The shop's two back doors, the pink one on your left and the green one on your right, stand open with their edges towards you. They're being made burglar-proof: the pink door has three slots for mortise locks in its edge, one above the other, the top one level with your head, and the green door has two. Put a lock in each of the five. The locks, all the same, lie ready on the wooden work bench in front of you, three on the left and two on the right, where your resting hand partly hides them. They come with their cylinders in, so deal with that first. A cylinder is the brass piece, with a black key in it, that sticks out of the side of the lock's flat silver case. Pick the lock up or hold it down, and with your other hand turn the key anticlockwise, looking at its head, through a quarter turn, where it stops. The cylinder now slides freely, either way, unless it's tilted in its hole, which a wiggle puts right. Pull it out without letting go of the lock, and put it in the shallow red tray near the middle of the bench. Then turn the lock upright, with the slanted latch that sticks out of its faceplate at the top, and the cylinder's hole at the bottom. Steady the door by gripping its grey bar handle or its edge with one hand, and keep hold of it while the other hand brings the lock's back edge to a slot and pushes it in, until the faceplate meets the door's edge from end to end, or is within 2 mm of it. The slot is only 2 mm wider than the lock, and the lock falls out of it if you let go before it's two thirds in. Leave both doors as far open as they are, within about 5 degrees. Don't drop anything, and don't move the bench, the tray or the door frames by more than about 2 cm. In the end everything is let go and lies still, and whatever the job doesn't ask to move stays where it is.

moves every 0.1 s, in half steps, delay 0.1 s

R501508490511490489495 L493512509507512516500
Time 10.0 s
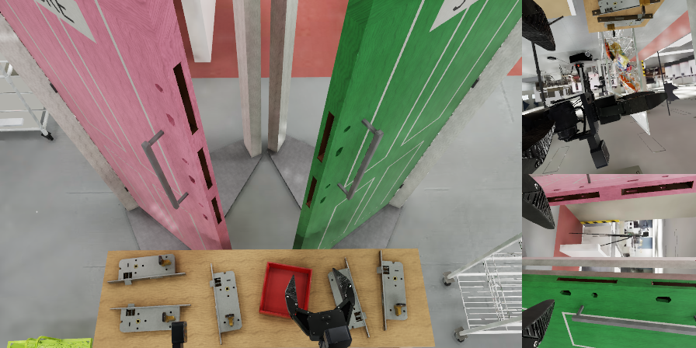C564 R527750311484513598599497516094e575718172 L504760256599498517501401486093e436727179

R501518480522480476495 L483524519512524531500
R506538471530474466489 L474526532519532541491
R506540469533470461490e560502550 L472528534521536545491e415510600
R508546467533468459486e558504558 L473530536523540546486e414502613
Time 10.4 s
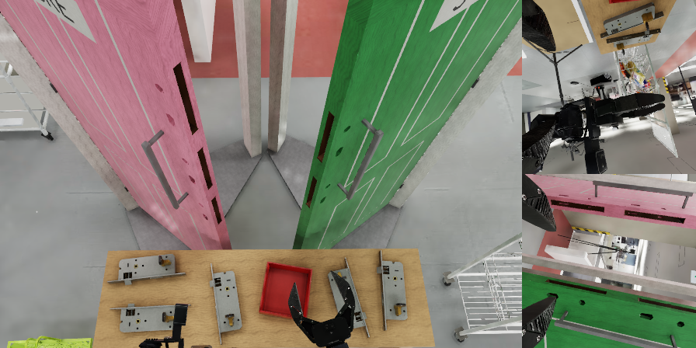C564 R526752306471499596593476528087e582718176 L500766259598520501519405477091e427728190

R506544468535466459490 L471530536524540548490
R506544468535468459487 L473532536522540549489
R510544469535468459490 L466532535520540549492
R510540471537468459487 L463534537522540549490
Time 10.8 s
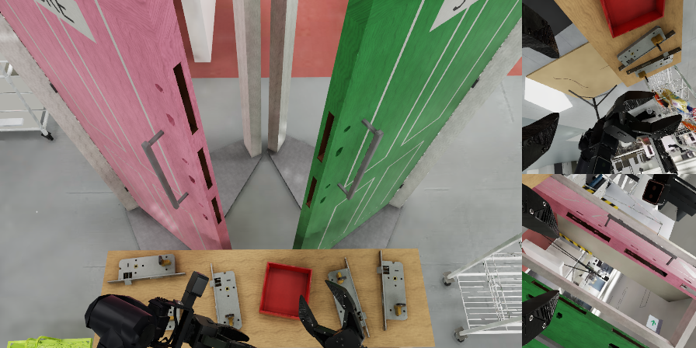C564 R526760298447487584573443537072e591719188 L495773265583553481540420455077e410725214

R512540473537468459490 L465532539522540549492
R510536473535468461487 L465534537522540551490e485420651
R508534473535468461490 L463532539522540551493
R506534471537468461487 L461532541520540551490
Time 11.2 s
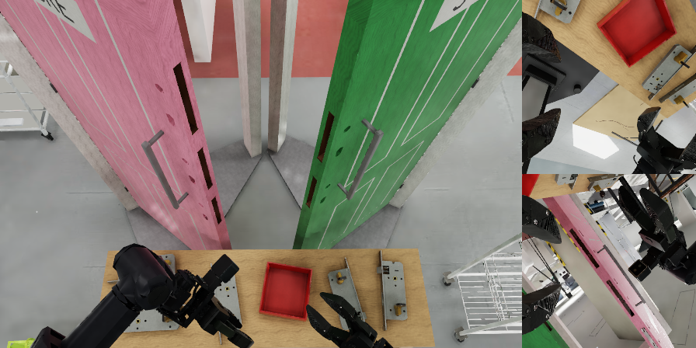C564 R528767291425485564543416532058e597719202 L488781272552580472549445432066e404712243

R506532469537468461490 L467530541520540549492
R506528475532472466489 L467532541522540551489
R502522478528476472492 L465532539522540551492
R499510488515486485495 L465532539520540551487
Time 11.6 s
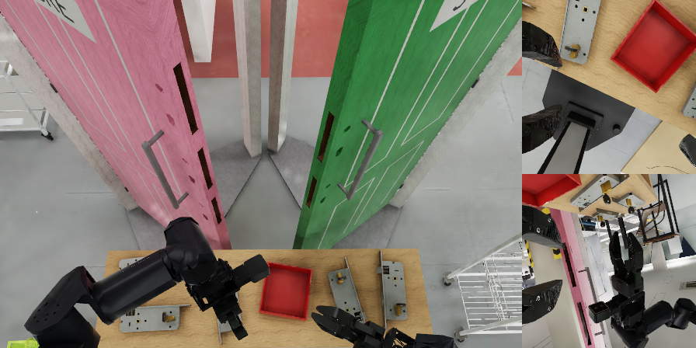C564 R529774285410494543514402515046e602716209 L481788279513596476542472413055e415698265

R498502496504496498500 L463532541520540551490
L467548537519538547491
L468564534519534543495
L479568516510518525500e584502500
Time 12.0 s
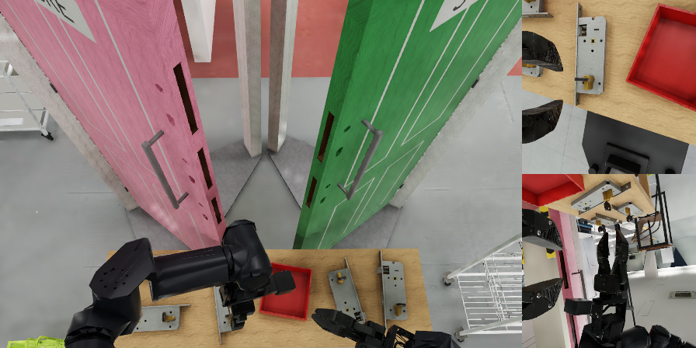C564 R529775284408495540510401511042e603715211 L475796287476597491522496403044e437690276

L494564500501506508500e550504496
L486534507
L492510505
hold
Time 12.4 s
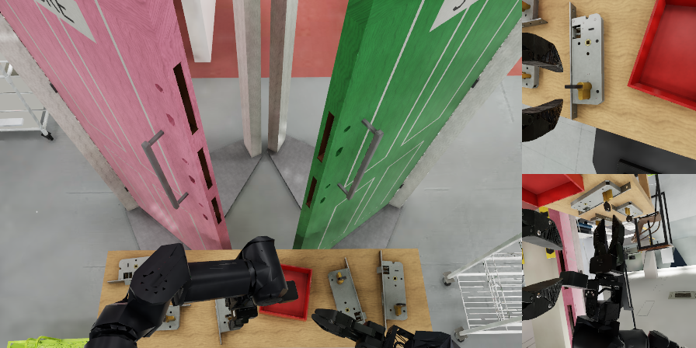C564 R529775284408496540510401511042e603715211 L473806288469595495517500401042e447691275

hold
L500514498500500500495
L502526498500500500495
L500532496500500502491
L500532496500500502493
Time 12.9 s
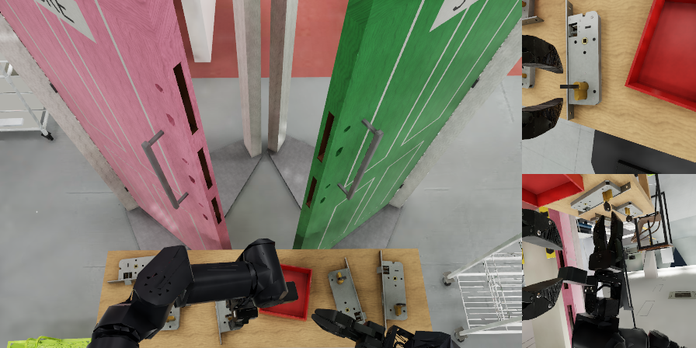C564 R529775284408495540510401511042e603715211 L473809288469595495517500401038e448692274

L503532492498498498491
L505530492498498498494
L502518498500500500468
L503508490500500500470
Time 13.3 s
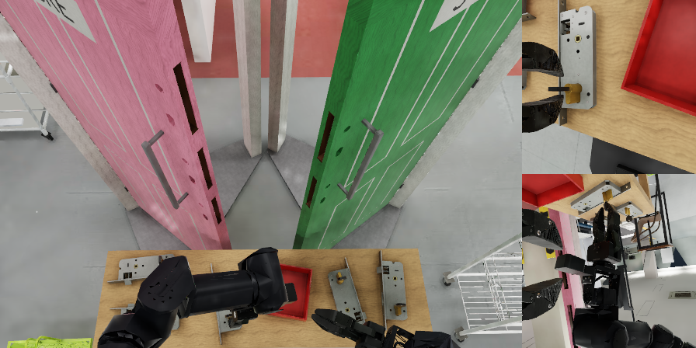C564 R529775284408495540510401511042e603715211 L473815288469595495517500401026e449698271

L502500498500500500479
L502500498500500498495
L502500500500500500495
L502500500500498500495
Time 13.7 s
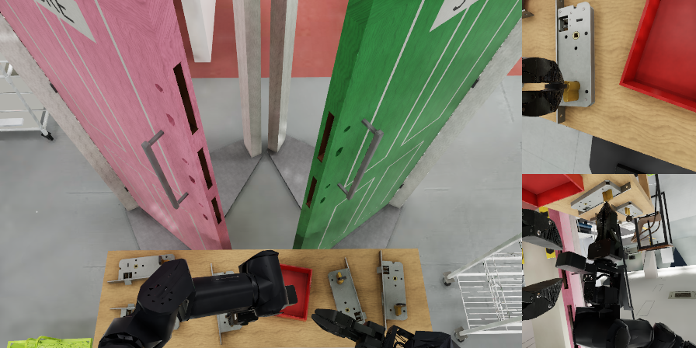C564 R529775284408495540510401511042e603715211 L473815287469595495517501401006e448699270

L502476500
L502452500
L502420506498500496495e466454531
L503400512497500492495e459426543
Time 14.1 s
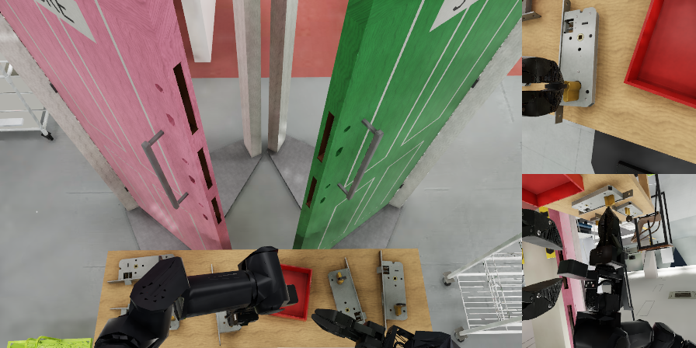C564 R529775284408495540510401511042e603715211 L474809286469595494517499401006e446697272

L498386528497508490495
L495386540499518488495
L501406538497542490495
L503426538498560494495
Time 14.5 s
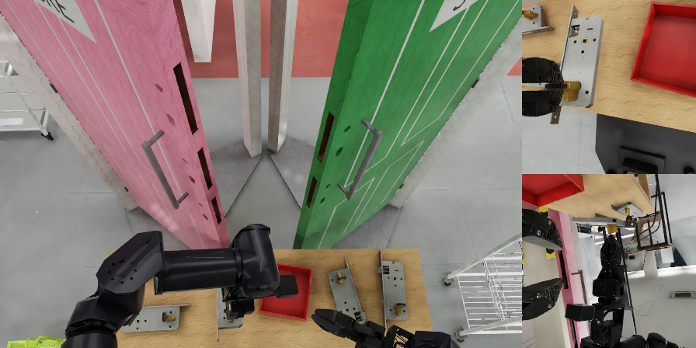C564 R529775284408495540510401511042e603715211 L475789288476597491508493401006e438680279

L498442534498570502495
L495450536500568504495
L499458536500568504495
L498462532500568504495
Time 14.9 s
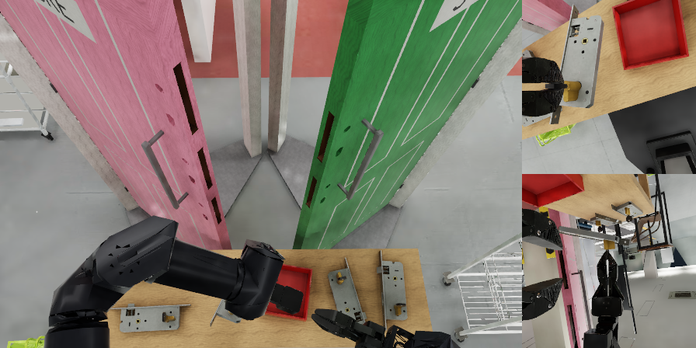C564 R529775284408495540510401511042e603715211 L478779292477597498461489408006e440658283

L500466530502568502495e488450497
L502468528504566500495e470466496
L506476524500564494495
L504476522497564492495
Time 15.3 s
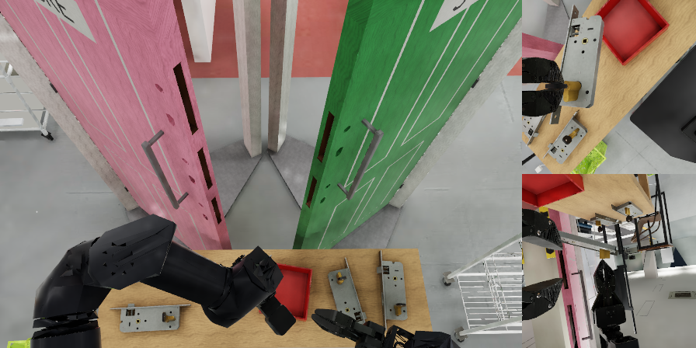C564 R529775284408495540510401511042e603715211 L479774296479597509422489438006e438647283

L500476530499564492495e443472490
L500476532499564490495e433488489
L504482524497562488495
L506482526497562488495
